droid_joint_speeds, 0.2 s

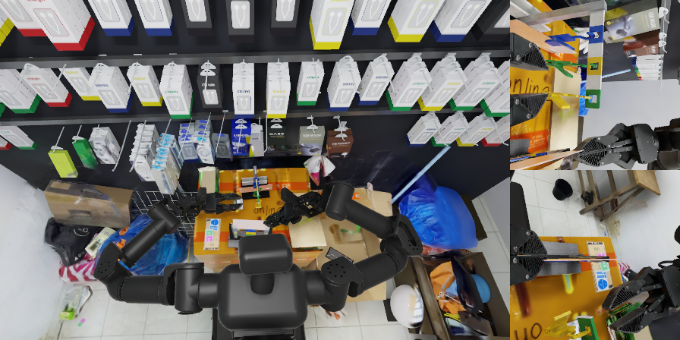R joints -60 -67 47 -138 -84 60 30, 280 -35 159, -14 74 -65, 96 -5 -26, 2. L joints -16 73 -30 -124 56 8 -40, 379 87 148, 17 -95 -26, -98 -18 0, 30. Camera -81 25 1275, 48 -1 -88, -1 -100 0

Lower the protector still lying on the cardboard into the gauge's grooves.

[0.00, -0.01, 0.00, -0.01, -0.01, 0.00, -0.02, 0.79, 0.00, 0.00, 0.00, 0.00, 0.00, 0.00, 0.00, 0.71]
